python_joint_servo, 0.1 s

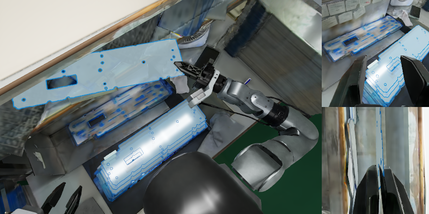R joints 9 -64 -22 -36 -22 -4 1, 301 -182 299, 89 45 12, -12 -3 99, 2. L joints -5 66 58 -27 -44 74 -77, 217 218 246, 54 -73 -43, -74 -65 17, 40. Camera 118 19 718, 26 -20 -94, -62 -79 0
right.servo_j([0.156, -1.120, -0.378, -0.621, -0.378, -0.072, 0.019])
right.gripper.move(0.002)
left.servo_j([-0.089, 1.150, 1.016, -0.470, -0.775, 1.298, -1.340])
left.gripper.move(0.040)

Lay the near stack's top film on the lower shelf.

right.servo_j([0.120, -1.147, -0.355, -0.646, -0.358, 0.009, 0.073])
right.gripper.move(0.000)
left.servo_j([-0.137, 1.179, 0.979, -0.433, -0.812, 1.281, -1.367])
left.gripper.move(0.039)
